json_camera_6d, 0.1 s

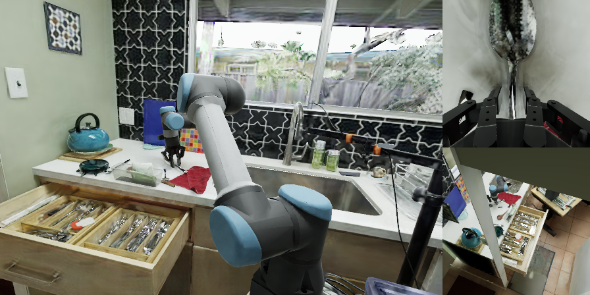R -246 86 1209, 8 95 31, 78 -25 57, 29. Camera 703, 7 -96 -27
{"arm": {"position": [-0.246, 0.086, 1.209], "rotation": [-0.615, -0.196, 0.764, 0.785, -0.248, 0.568], "gripper": 0.029}}

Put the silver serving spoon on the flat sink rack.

{"arm": {"position": [-0.247, 0.088, 1.210], "rotation": [-0.621, -0.199, 0.758, 0.780, -0.245, 0.575], "gripper": 0.029}}
